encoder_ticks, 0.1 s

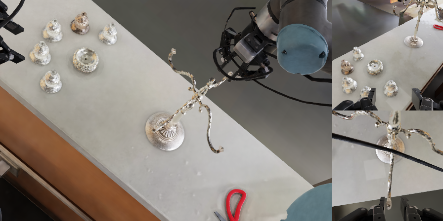R joints 86 -81 100 -109 -90 31, 544 -328 188, 0 0 -100, 58 82 0, 29. L joints 53 -83 133 -180 -112 -155, 447 122 161, 24 -67 -71, -94 -34 0, 63. Camera 0 -1 847, 50 -25 -83, 15 -92 36
3025,1128,3183,811,1023,2406,29,2646,1103,3564,-3,768,281,63

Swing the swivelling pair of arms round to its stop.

3044,1147,3163,811,1023,2335,24,2646,1103,3564,-3,768,281,62
